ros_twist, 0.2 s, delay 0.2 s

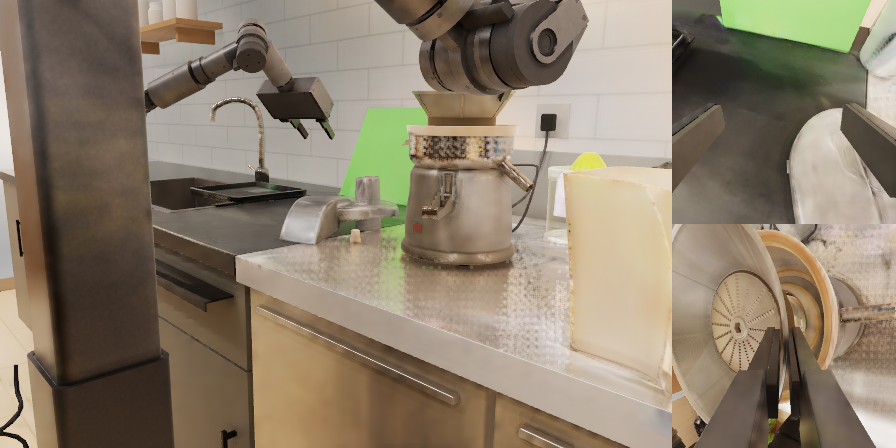R 591 -275 296, 30 53 -80, -7 -82 -57, 4. L 606 228 213, 71 20 -67, 28 -96 1, 68. Camera -246 -807 260, 65 74 -19, 75 -66 0

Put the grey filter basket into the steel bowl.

right_twist: {linear: {x: -0.001, y: -0.003, z: -0.003}, angular: {x: 0.00, y: 0.00, z: 0.00}}
right_gripper: {position: 0.000}
left_twist: {linear: {x: 0.000, y: 0.000, z: 0.000}, angular: {x: 0.00, y: 0.00, z: 0.00}}
left_gripper: {position: 0.068}
